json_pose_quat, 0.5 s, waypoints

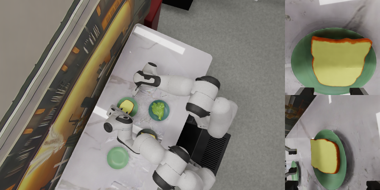R 587 -178 104, 14 75 -65, -13 -64 -76, 76. L 617 -8 103, -8 -43 -90, 98 -18 -1, 39. Camera 483 -63 1361, 4 -9 -99, -92 -40 0
{"right": {"position": [0.587, -0.178, 0.104], "rotation": [0.417, -0.904, 0.088, -0.035], "gripper": 0.076}, "left": {"position": [0.617, -0.008, 0.103], "rotation": [0.142, 0.748, 0.624, -0.175], "gripper": 0.039}}

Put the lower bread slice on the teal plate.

{"right": {"position": [0.605, -0.124, 0.055], "rotation": [0.406, -0.909, 0.086, -0.037], "gripper": 0.078}, "left": {"position": [0.636, 0.050, 0.043], "rotation": [0.258, 0.713, 0.582, -0.295], "gripper": 0.040}}
